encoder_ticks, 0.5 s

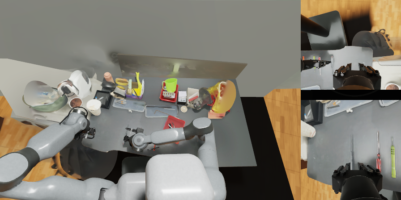R joints 0 77 -73 100 144 23 55, 340 178 31, 24 37 -90, -19 -89 -42, 29. L joints 78 43 -22 -120 50 -46 9, 334 369 241, 1 0 -100, 23 97 0, 28. Camera 50 31 1386, 40 -2 -92, -3 -100 1
2052,2919,1214,3183,3688,2310,2673,29,2936,2539,1801,687,2614,1530,2151,28

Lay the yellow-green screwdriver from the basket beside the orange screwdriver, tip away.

2195,2769,1169,3351,3631,2111,2680,30,2936,2539,1801,687,2614,1530,2151,29
